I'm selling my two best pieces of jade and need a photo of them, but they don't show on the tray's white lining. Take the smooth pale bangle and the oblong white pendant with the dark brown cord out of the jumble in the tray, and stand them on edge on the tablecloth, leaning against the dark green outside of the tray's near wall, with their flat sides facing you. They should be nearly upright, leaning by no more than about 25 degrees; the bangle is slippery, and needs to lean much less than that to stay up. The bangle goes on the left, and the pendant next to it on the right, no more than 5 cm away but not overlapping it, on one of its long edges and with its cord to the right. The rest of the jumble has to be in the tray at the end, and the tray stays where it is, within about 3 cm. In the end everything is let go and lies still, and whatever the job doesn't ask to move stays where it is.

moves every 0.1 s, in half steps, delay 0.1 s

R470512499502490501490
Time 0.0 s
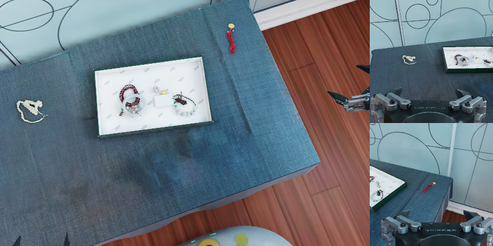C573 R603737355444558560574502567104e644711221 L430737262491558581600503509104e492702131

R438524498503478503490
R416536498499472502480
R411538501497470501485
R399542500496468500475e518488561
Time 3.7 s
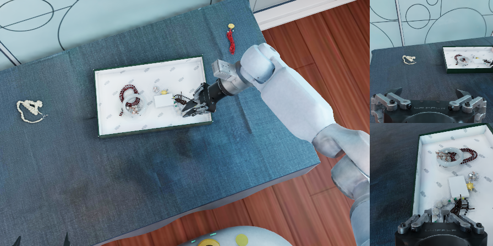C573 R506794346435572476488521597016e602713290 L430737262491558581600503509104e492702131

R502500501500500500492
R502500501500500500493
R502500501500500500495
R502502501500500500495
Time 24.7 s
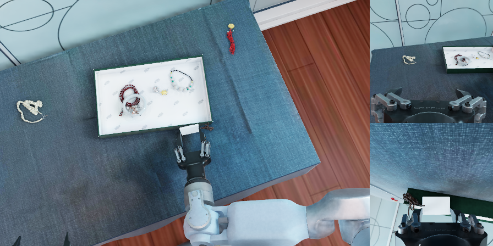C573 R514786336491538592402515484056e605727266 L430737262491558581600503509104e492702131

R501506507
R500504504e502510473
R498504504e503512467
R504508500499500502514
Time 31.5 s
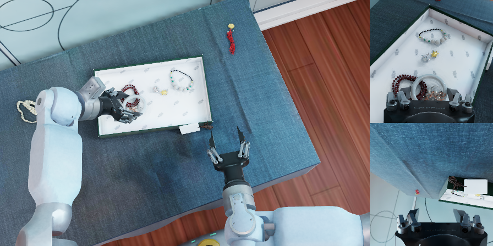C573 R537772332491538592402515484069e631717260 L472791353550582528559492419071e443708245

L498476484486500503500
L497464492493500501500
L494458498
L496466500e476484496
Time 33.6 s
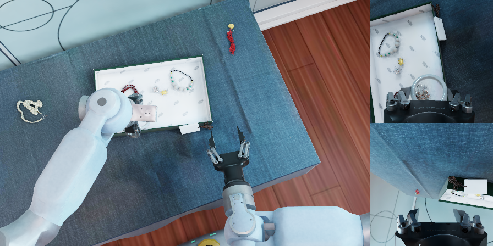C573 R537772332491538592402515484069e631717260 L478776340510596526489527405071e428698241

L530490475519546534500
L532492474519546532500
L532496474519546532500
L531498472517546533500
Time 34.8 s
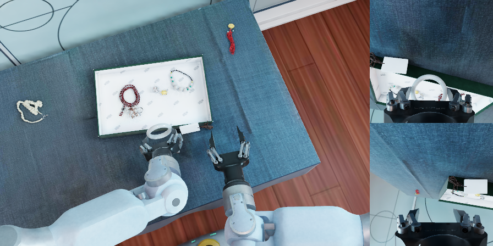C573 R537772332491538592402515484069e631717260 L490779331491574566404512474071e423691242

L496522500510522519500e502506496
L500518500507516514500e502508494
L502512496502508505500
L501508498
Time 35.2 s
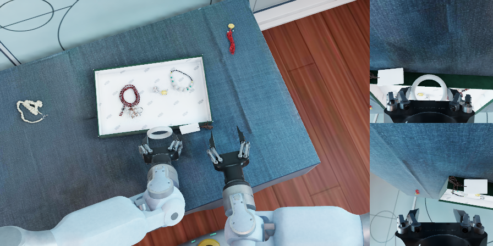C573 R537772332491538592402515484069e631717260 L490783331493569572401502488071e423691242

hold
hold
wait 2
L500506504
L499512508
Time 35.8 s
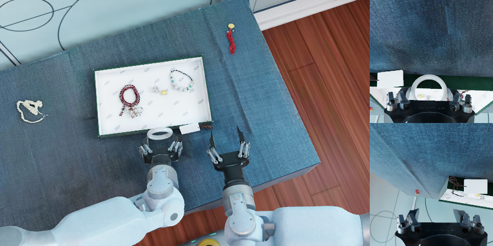C573 R537772332491538592402515484069e631717260 L490784331493569572401501489071e423691242

L501514509500498500500
L501512507
L503510508
L501508509
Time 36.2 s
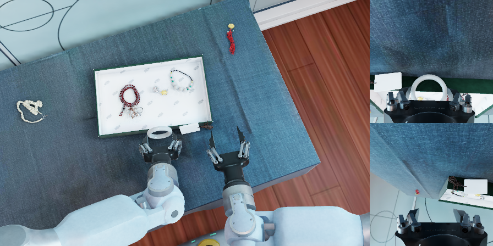C573 R537772332491538592402515484069e631717260 L490786332492569572401501488071e424692243

L503506508
L501504507
L502504505
L502502505502500501515
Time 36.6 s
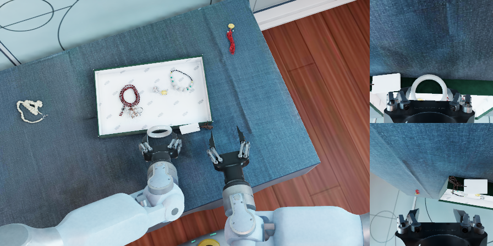C573 R537772332491538592402515484069e631717260 L489788334492569572401501488071e425693243

L504500502500500500515
L504500500500500500512
hold
hold
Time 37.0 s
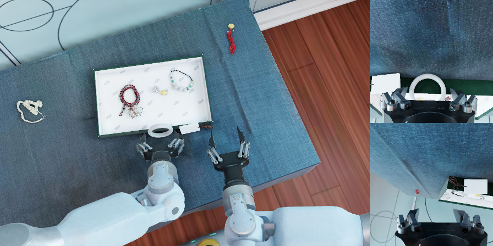C573 R537772332491538592402515484069e631717260 L489788334492569572401501488085e425693243

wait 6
L500496489
L501492481
L501482466
L502472458499498502500
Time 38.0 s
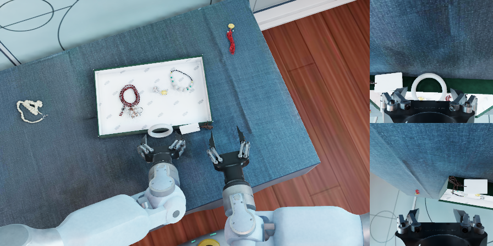C573 R537772332491538592402515484069e631717260 L490786332492568572401501488086e425693243

L505454455
L508440458
L503444471
L506456481
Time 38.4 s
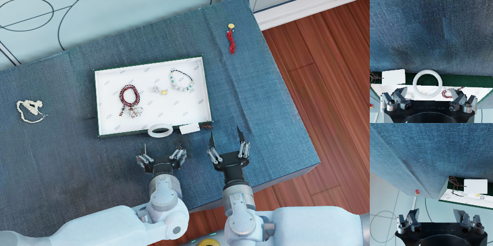C573 R537772332491538592402515484069e631717260 L491777324490569572401500487086e421690240

L502476490e490496487
L499490497e494502489
L496500498
L496500500
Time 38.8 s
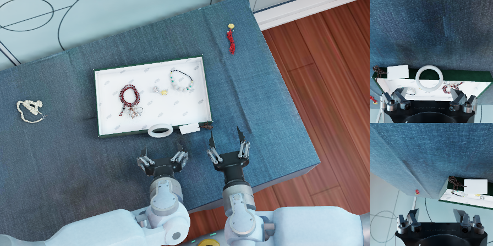C573 R537772332491538592402515484069e631717260 L492773322491569572401500487086e420689239

L496500500
L496500500
L496500500
L496500500
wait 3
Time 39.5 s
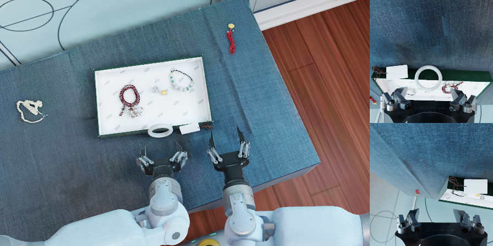C573 R537772332491538592402515484069e631717260 L491773322491569572401500487086e420689238

hold
hold
hold
hold
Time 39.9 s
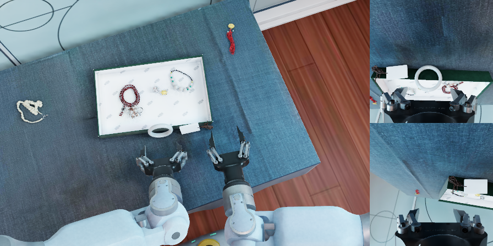C573 R537772332491538592402515484069e631717260 L491773322491569572401500487086e420689238

hold
hold
hold
hold
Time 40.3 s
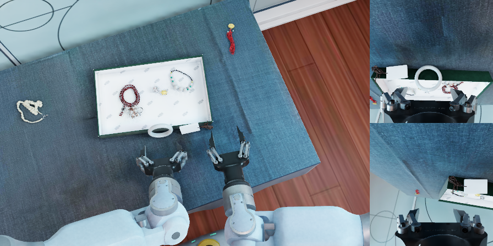C573 R537772332491538592402515484069e631717260 L491773322491569572401500487086e420689238

hold
hold
hold
hold
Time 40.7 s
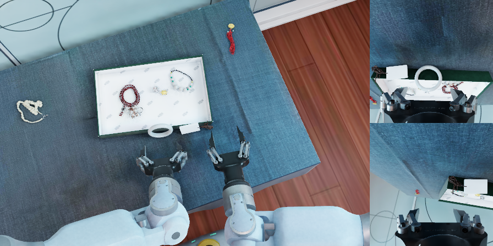C573 R537772332491538592402515484069e631717260 L491773322491569572401500487086e420689238

done
